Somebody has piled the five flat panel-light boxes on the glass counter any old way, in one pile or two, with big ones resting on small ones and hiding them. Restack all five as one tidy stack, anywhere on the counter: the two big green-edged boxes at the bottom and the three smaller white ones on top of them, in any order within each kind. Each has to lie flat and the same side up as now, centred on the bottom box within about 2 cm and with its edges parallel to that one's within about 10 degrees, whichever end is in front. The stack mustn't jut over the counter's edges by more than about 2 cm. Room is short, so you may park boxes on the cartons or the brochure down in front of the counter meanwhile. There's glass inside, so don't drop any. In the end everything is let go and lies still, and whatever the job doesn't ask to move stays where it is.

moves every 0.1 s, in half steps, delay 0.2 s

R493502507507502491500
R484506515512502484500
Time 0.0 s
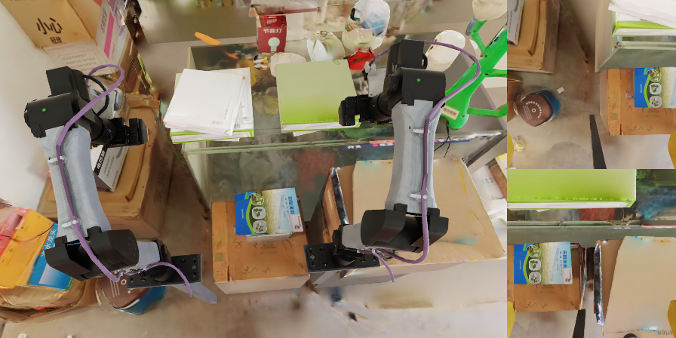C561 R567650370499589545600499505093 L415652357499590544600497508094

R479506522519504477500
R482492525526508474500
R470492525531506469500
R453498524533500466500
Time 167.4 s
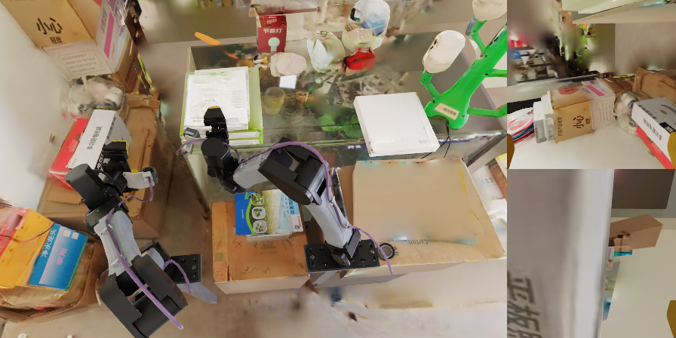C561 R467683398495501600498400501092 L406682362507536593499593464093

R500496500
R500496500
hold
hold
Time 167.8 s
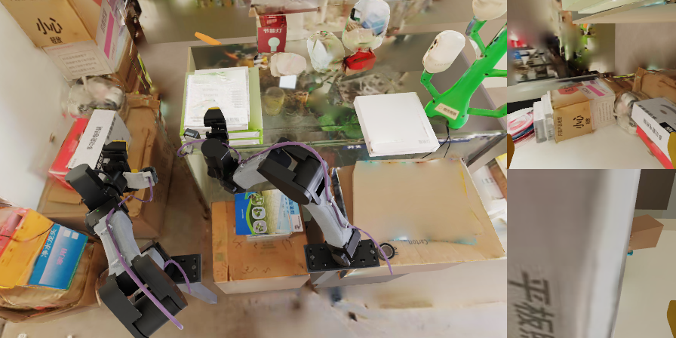C561 R467684398495501600498400501092 L406682362507536593499593464093

hold
hold
R506498475500502502500
R512498449501506504500
R511502427500504502500
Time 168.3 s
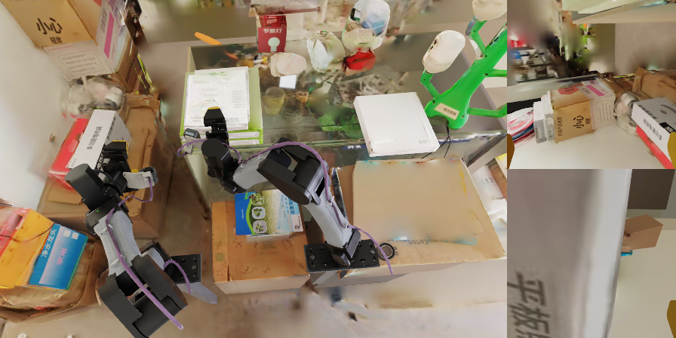C561 R467684398494501600498400501092 L406682362507536593499593464093

R509490418501504504500
R506478446497506507460
R502466475495508507460
R498458498494510511460
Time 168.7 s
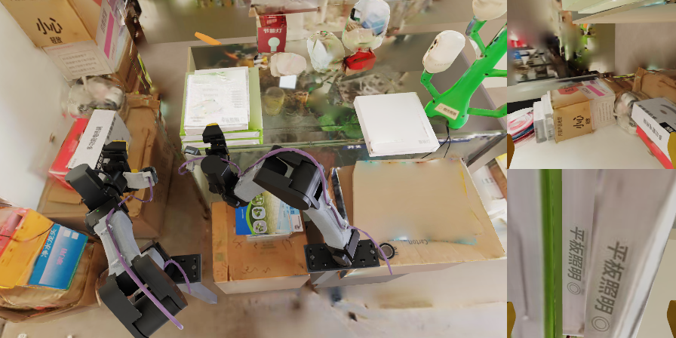C561 R466691387491504599492400504083 L406682362507536593499593464093

R495462505491510509461
R486460504491508509471
R484456503492506511489
R488452512496506511500
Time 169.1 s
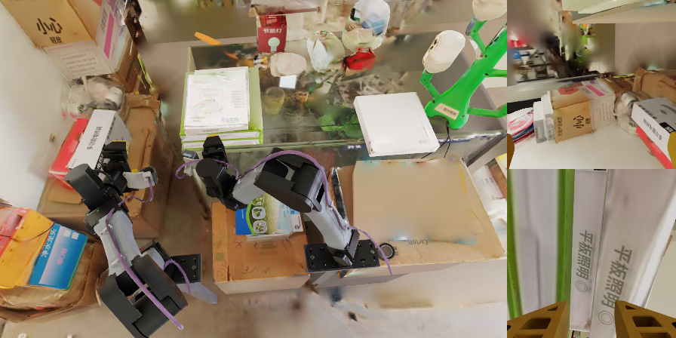C561 R465692386491509599491401508020 L406682362507536593499593464093

R490446526500504512500
R496446539502504512500
R497454547502504510500
R505462556501504508500
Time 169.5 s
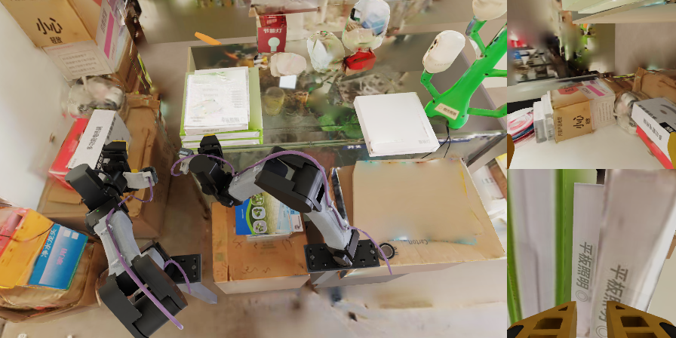C561 R462691387491511599493401510014 L406682362507536593499593464093

R503470558
R503478558
R503480556
R504484550
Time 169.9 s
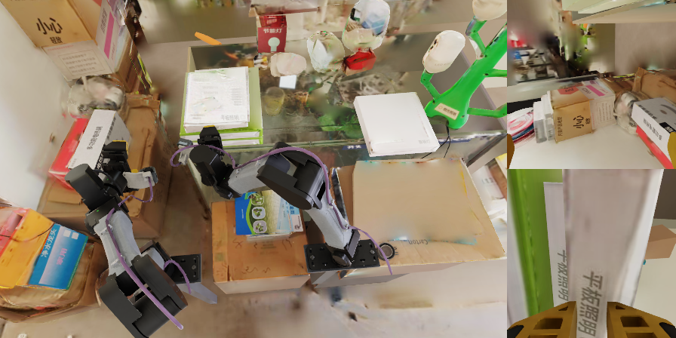C561 R462688393491510599496401510014 L406682362507536593499593464093

R504488536
R505488534
R507488533
R508488537500506500500
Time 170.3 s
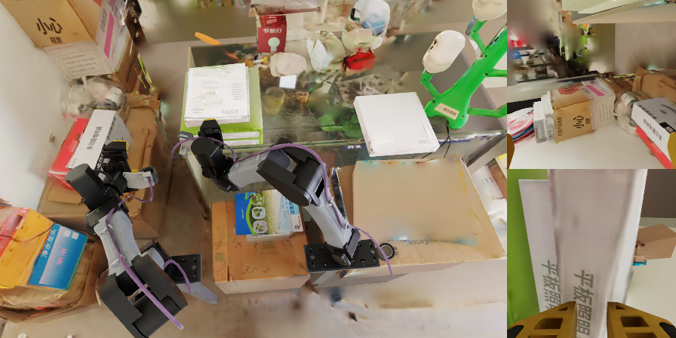C561 R462687398491510599498400510014 L406682362507536593499593464093

R510488539500508500500
R510488539500508500500
R512490535500508498500
R511490529500508498500
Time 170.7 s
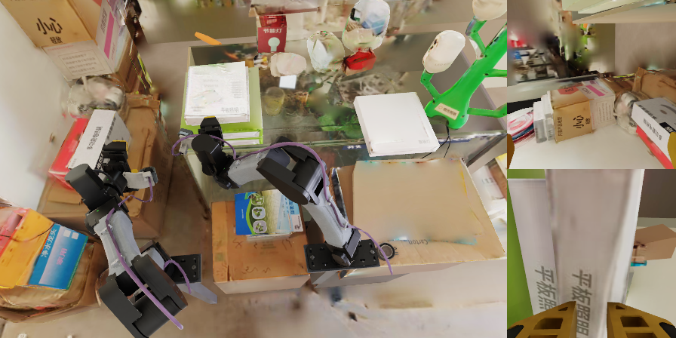C561 R462687400491510599498400510014 L406682362507536593499593464093

R510490525500506498500
R510490523500506498500
R512490522500506498500
R511490520500506498500
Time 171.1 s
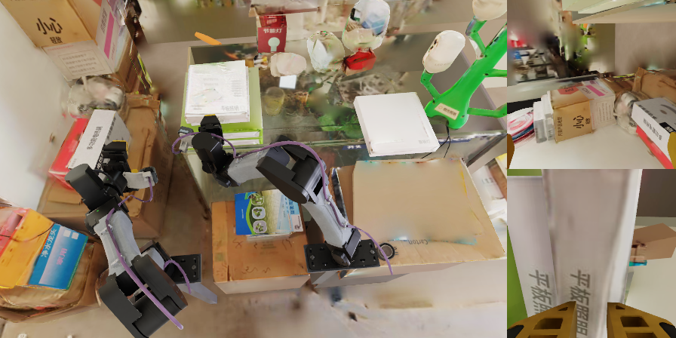C561 R462686401491510599498400509014 L406682362507536593499593464093

R511492518500506500500
R508494511
R503496506
hold
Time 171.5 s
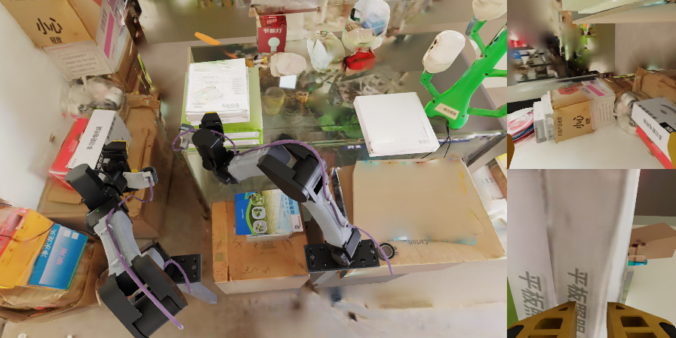C561 R463686404492510599497401510014 L406682362507536593499593464093

hold
R500496498
R500496498
R500496498
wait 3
R505492469
R511488440500504502500
R519482418501506504500
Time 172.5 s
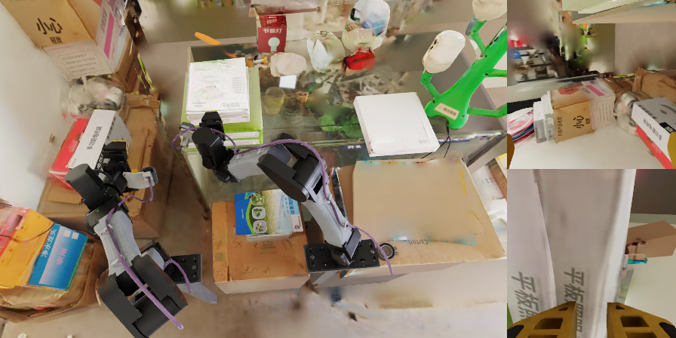C561 R463686404493510599497401510014 L406682362507536593499593464093

R541476412501500506500
R561462423500496512500
R567458449500496514500
R572462468501496516540
